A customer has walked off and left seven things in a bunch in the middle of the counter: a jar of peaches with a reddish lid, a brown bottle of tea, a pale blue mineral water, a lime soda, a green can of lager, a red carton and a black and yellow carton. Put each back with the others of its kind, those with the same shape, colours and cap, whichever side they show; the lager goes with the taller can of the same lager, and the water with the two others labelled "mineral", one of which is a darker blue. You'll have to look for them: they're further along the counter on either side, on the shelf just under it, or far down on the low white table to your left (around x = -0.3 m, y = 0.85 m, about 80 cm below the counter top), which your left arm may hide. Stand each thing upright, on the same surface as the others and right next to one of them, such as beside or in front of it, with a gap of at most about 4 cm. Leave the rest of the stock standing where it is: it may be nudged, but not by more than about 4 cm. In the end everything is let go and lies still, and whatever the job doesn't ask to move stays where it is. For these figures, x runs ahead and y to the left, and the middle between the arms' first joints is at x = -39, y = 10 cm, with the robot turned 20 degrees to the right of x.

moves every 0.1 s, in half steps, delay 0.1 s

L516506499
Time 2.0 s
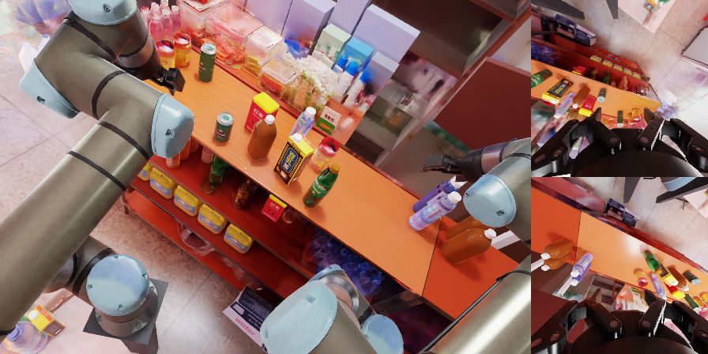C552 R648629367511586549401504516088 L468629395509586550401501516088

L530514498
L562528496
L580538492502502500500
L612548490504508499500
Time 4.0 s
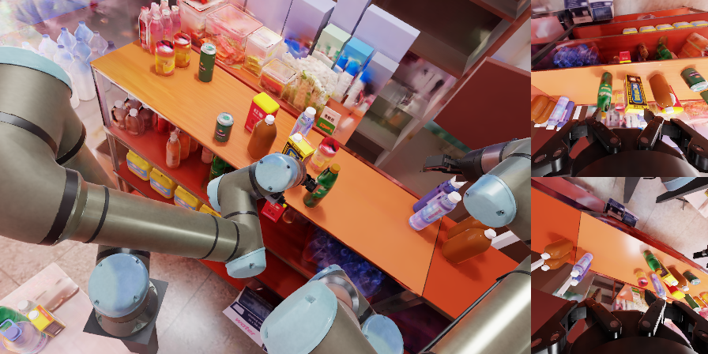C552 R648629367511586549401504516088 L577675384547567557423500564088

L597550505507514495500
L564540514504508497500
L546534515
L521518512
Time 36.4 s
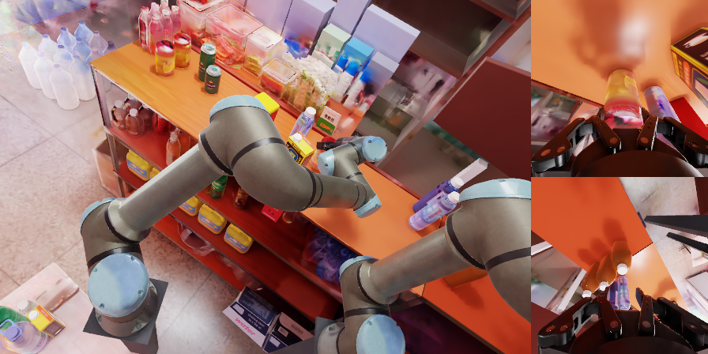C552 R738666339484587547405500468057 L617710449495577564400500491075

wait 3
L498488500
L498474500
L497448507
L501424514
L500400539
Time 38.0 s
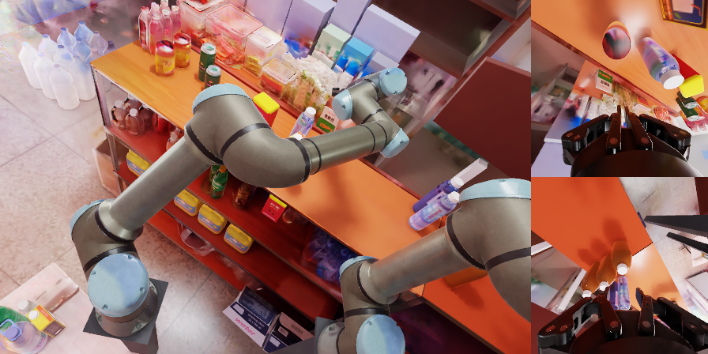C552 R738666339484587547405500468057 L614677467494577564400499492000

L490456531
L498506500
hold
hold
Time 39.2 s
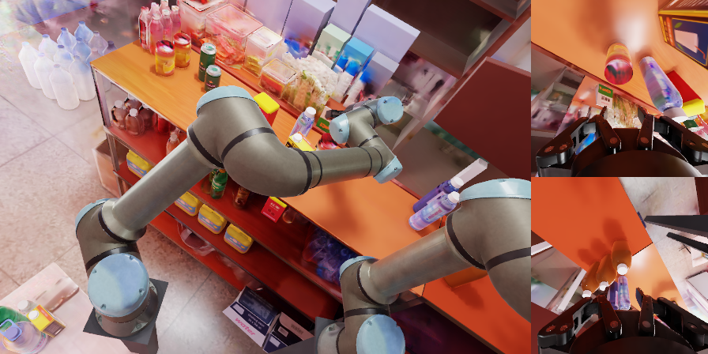C552 R738666339484587547405500468057 L615686459493577564400499491079

L507554456500498500508
L508556458
L507560464
L506564470
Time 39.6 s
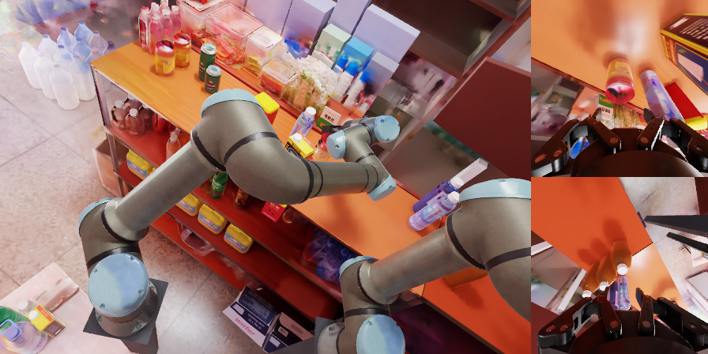C552 R738666339484587547405500468057 L617696451493577564401499490087

L502568491
L501566506
L498556521
L496544523
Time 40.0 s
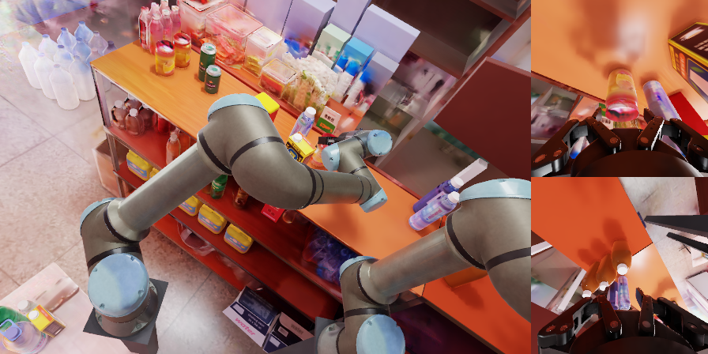C552 R738666339484587547405500468057 L617707451493577564401499490087

L496530521
L498522519
L498512511500500500460
L499504506500500500460
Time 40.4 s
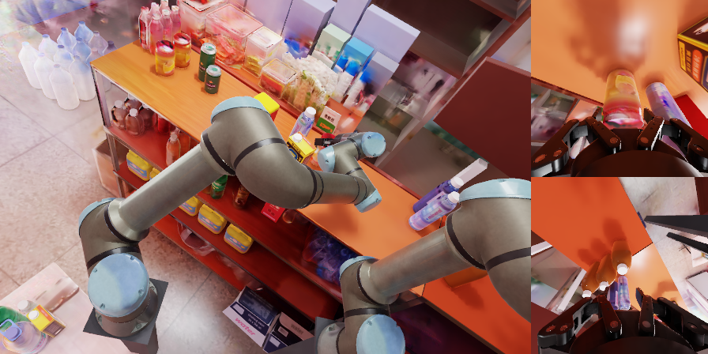C552 R738666339484587547405500468057 L617712455493577564401499490086

L500498500500500500460
L500498500500500500460
L498498500500500500460
L498498500500500500460
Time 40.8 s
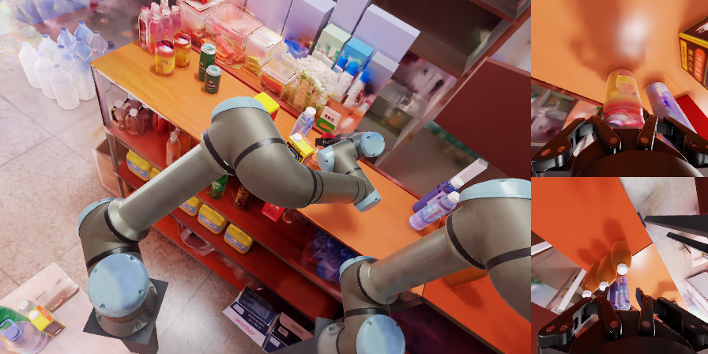C552 R738666339484587547405500468057 L617712455493577564401499490074

L500484500
L500470500
L499446506
L500430512
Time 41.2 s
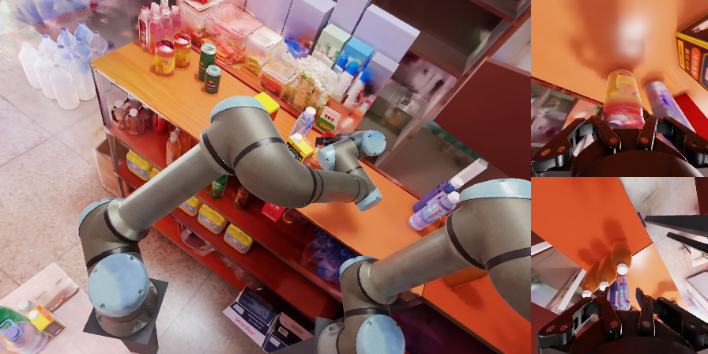C552 R738666339484587547405500468057 L617708455493577564401499490074

L498408533
L496396550500496500490
L486382574
L478378584500494498490
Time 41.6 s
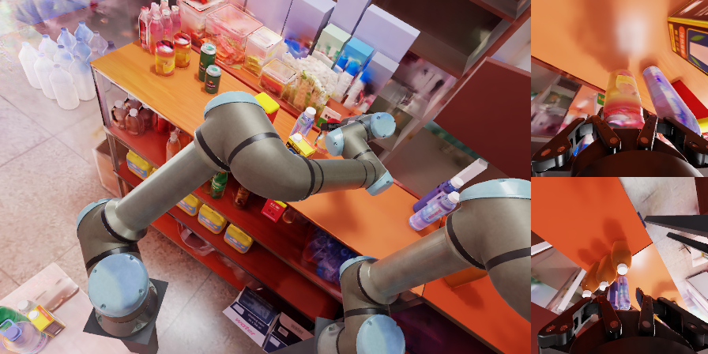C552 R738666339484587547405500468057 L616691463492577563401499488074

L460388594
L448392594500496500490
L422408587
L406414580
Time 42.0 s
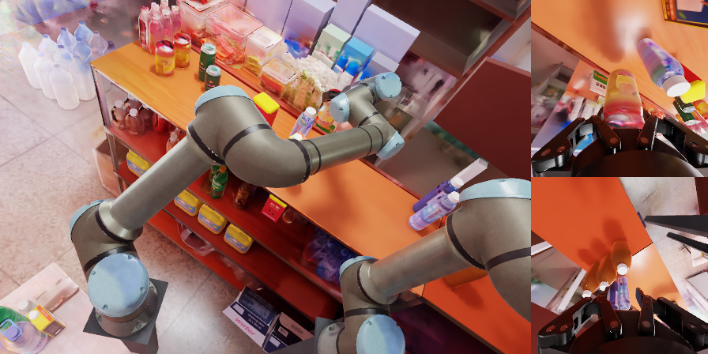C552 R738666339484587547405500468057 L607671479490577563401499486074

L383434566
L371438559
L358456545502502498490
L355466537
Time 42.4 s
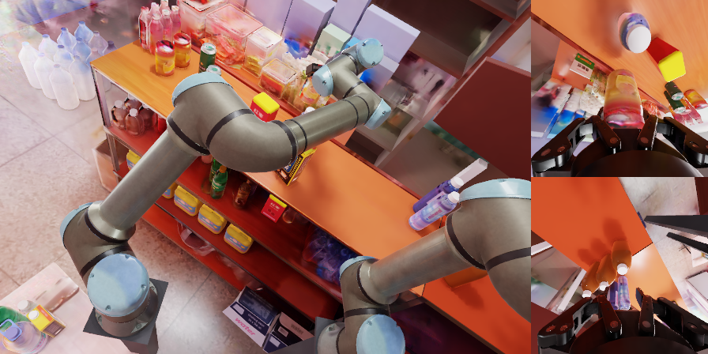C552 R738666339484587547405500468057 L584661490490577563401499486074

L353476528502504500490
L351482522
L348492516500504500490
L347496512500504498490
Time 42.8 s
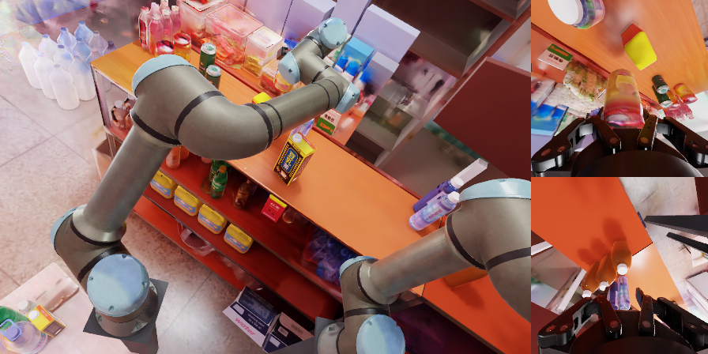C552 R738666339484587547405500468057 L557659495492577563401499488074

L349504510
L349508508502504500490
L349514508502504500490
L349516510502506500490
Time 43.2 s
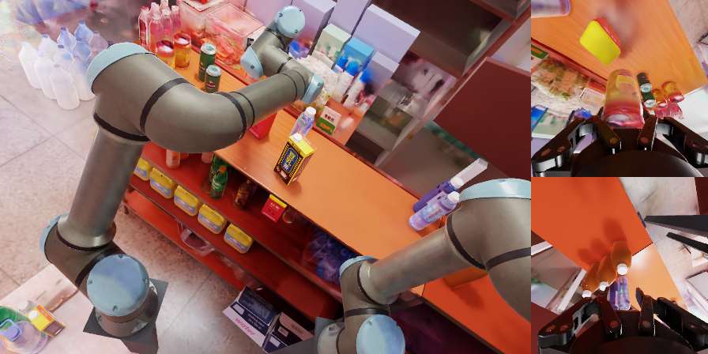C552 R738666339484587547405500468057 L530661496493577563400499491074

L352526514
L355532517500504500490
L358542524
L362548532502504500490
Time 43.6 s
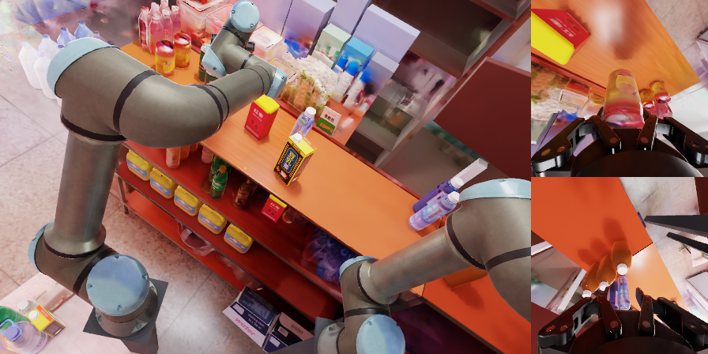C552 R738666339484587547405500468057 L503667499495577563400499494074

L370562544502504500490
L380576551
L394584562500504500490
L404586568
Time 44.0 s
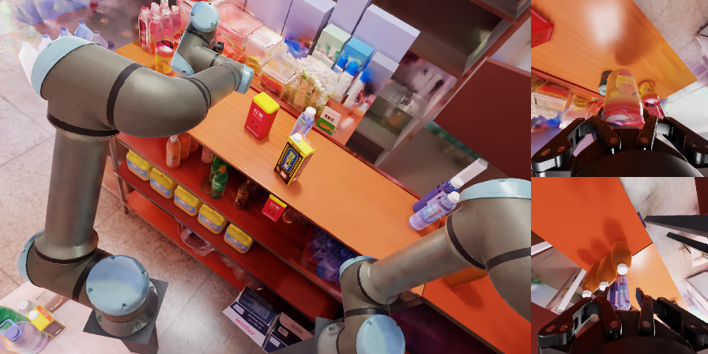C552 R738666339484587547405500468057 L481680508497577564400499496074

L424582566
L436576558500502500490
L458562543
L466554535
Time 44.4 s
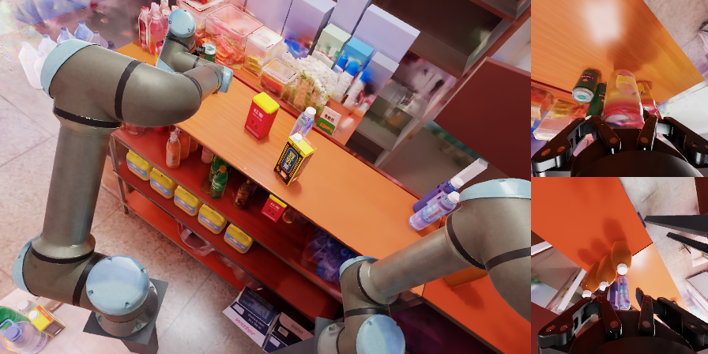C552 R738666339484587547405500468057 L468695518498577563400499497074

L480542524
L484538520
L492520510
L497506505
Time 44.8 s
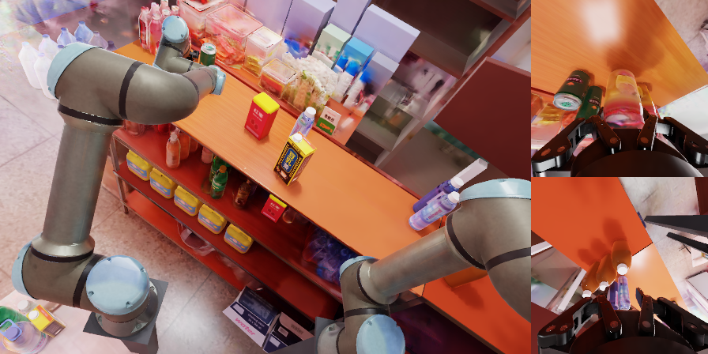C552 R738666339484587547405500468057 L465703522498577563400499498074

L500496502
L500496502
L500496502
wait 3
L495512505
L488524513
L487536515
L488540513
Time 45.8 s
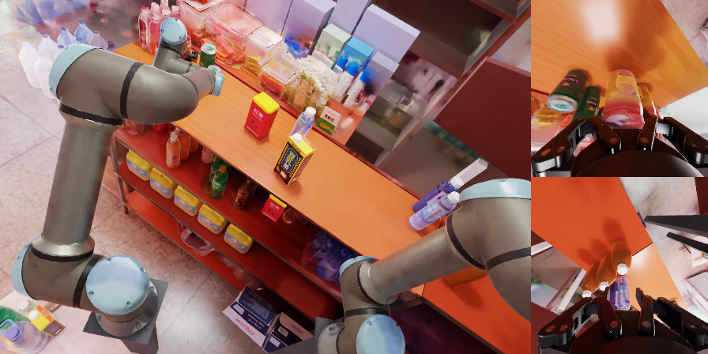C552 R738666339484587547405500468057 L464705524498577564400499498074

L493534505
L495530503
L498524500
L500524498
